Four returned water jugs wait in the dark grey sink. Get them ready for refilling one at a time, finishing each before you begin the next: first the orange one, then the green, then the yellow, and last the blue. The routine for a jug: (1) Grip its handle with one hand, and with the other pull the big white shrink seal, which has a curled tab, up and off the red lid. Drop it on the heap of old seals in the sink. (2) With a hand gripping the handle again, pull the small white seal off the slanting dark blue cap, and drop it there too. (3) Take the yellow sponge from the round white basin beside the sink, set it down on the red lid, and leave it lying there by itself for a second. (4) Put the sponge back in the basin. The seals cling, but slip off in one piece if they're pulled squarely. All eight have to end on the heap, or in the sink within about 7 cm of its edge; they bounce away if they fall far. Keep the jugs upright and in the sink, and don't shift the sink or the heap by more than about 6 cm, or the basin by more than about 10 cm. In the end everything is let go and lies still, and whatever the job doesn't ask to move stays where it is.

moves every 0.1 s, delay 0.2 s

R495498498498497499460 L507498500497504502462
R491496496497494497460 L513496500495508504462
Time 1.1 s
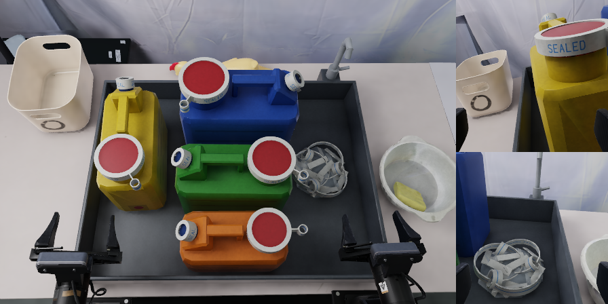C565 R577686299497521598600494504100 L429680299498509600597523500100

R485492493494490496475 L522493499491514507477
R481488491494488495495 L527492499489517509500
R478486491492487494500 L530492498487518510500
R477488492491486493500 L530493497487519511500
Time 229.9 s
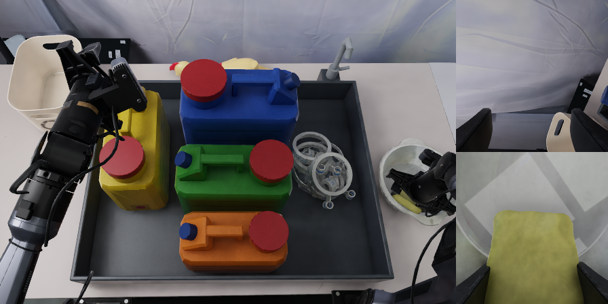C565 R616720317503600504579500439063 L447627353500533594527591468061

R500500500500500500516
hold
hold
hold
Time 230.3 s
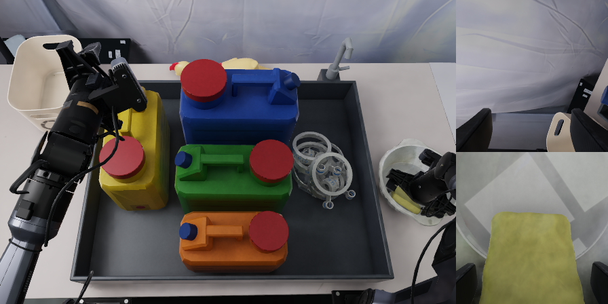C565 R616720317503600504579500439090 L447627353500533594527591468061

hold
R500493500
R499486500
R499480499
R500475500
R500473501
R500473501
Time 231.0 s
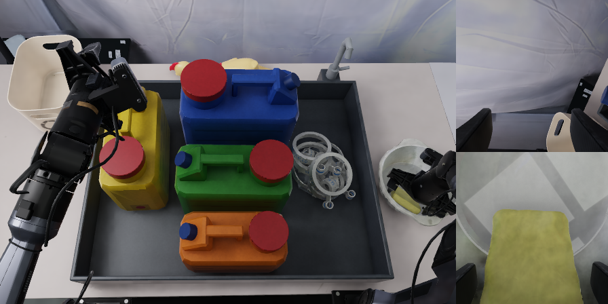C565 R616718317503600503579500439090 L447627353500533594527591468061

R501465502503500499500
R501458503505500497500
R501450503509500495500
R501445502512500493500
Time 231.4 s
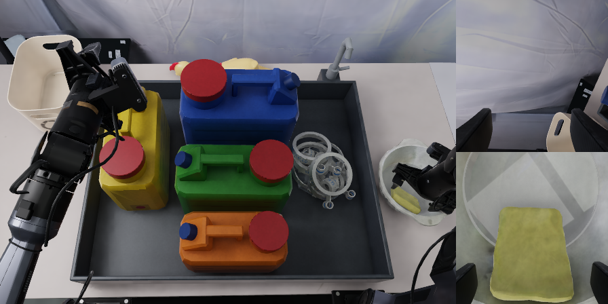C565 R617710318504600505579500439090 L447627353500533594527591468061

R500460501509500495500
R500477501505500497500
R499490500
R499493500
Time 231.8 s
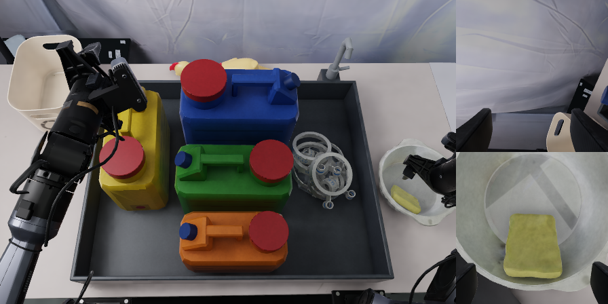C565 R617697318510598514579501439090 L447627353500533594527591468061

R499493500
R499493500
R499494501
R500496501
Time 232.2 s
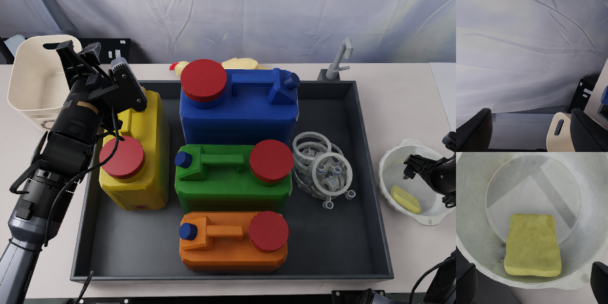C565 R617696318510598515579501439090 L447627353500533594527591468061

hold
hold
hold
hold
